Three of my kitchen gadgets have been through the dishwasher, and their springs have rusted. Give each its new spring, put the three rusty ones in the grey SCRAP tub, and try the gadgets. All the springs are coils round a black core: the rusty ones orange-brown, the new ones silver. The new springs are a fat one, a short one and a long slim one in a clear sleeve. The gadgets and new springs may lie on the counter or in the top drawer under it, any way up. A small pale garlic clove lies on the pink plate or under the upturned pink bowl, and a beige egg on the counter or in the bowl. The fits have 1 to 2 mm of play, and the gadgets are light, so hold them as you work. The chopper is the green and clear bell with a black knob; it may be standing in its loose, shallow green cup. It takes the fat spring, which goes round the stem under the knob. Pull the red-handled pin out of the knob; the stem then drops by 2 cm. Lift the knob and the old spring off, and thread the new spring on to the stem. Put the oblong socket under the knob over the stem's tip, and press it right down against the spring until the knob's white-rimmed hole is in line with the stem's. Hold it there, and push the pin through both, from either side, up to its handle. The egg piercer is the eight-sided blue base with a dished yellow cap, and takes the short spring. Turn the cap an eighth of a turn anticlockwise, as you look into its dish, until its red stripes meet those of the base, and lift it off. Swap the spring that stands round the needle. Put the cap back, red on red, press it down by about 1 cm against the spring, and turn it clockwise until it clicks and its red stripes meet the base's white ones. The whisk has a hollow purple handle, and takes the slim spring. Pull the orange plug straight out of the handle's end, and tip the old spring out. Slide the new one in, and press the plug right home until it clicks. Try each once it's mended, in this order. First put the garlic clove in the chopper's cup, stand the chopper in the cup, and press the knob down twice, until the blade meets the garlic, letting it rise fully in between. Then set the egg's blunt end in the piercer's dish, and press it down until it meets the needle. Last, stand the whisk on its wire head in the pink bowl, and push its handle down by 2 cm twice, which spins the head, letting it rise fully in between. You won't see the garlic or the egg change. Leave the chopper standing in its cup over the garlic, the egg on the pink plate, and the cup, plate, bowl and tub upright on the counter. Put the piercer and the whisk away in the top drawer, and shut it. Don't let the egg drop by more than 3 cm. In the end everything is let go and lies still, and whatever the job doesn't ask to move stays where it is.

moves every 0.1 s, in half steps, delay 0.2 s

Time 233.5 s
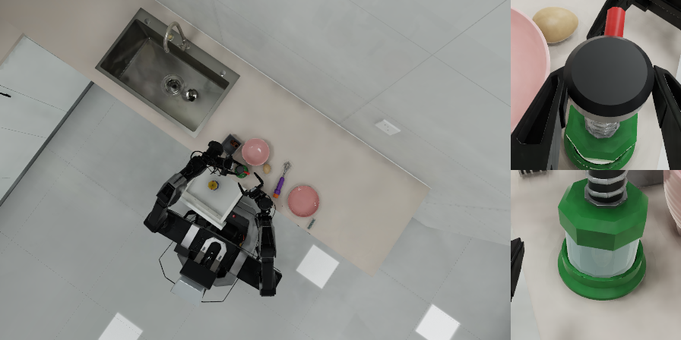C587 R489853264447517583584500554092 L485834272584547472469499405042

L500500498502500500524
L500498498500500500520
L500504498
L500506498
L500506498
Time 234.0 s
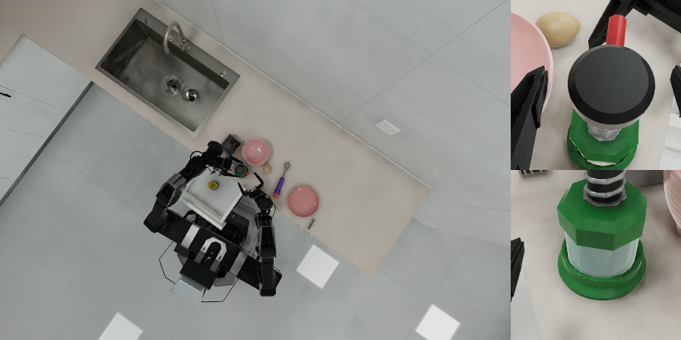C587 R489853264447517583584500554092 L485833272585546473469500405064

L500506498
L492498500
L484488502
L470470508
L460454514
L448484505502496506511
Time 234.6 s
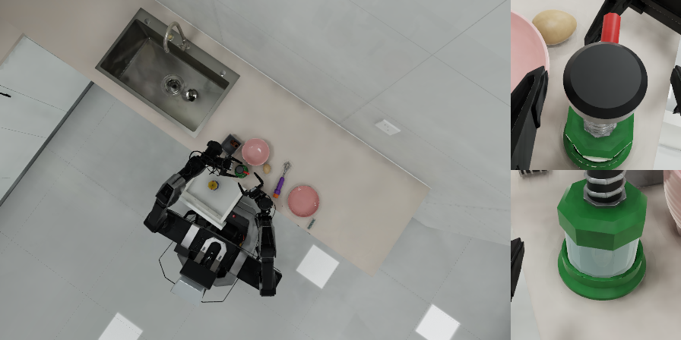C587 R489853264447517583584500554092 L483831272584547472469499405064

L442524495504496512511
L432576477502494522506
L428606467502492528500
L425618459502494530500
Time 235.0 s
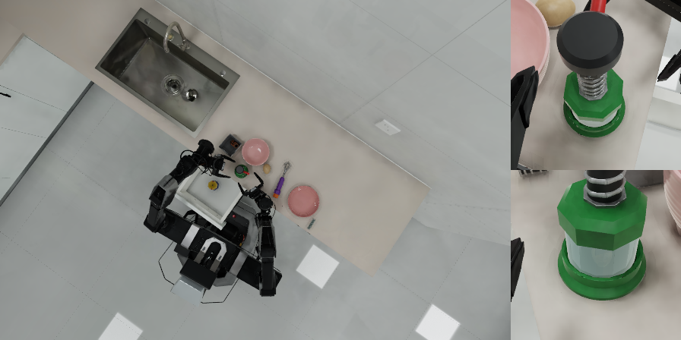C587 R489853264447517583584500554092 L472832271582552476471502404074

L425618459504494528500
L424616461504494528500
L423616459502494528500
L423616459502494528500
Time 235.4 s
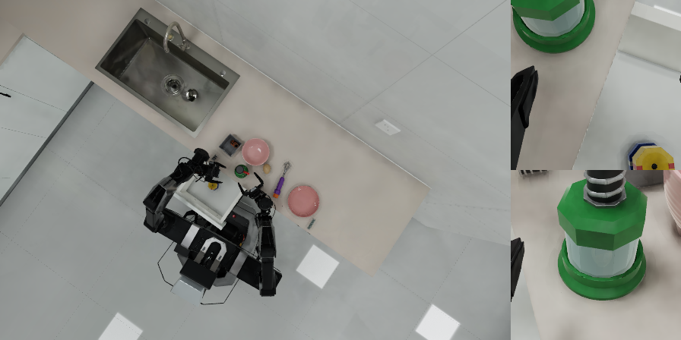C587 R489853264447517583584500554092 L460852266573566481474501403074

L423616457504494528500
L427616457504494526500
L429618457502494526500
L446610467498496520500
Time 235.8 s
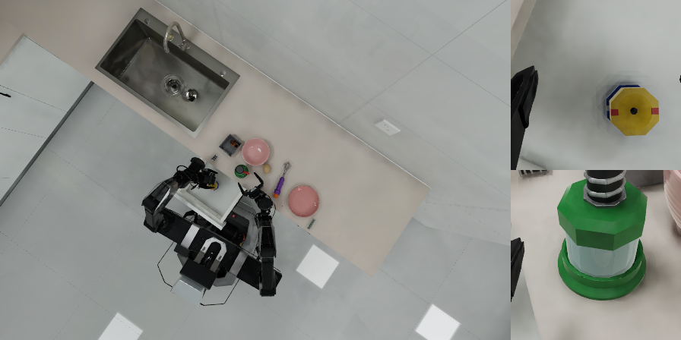C587 R489853264447517583584500554092 L446873259561578488478502402074

L464600478496498512500
L480572488498498506500
L488550490
L492524494
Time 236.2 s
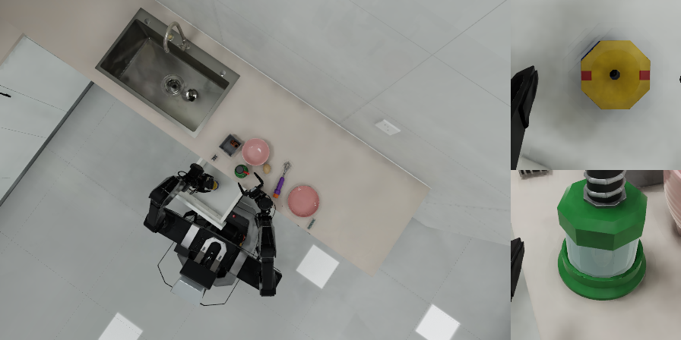C587 R489853264447517583584500554092 L438892255553584490480501402074

L494510496
L494506496
L494504496
L496504496
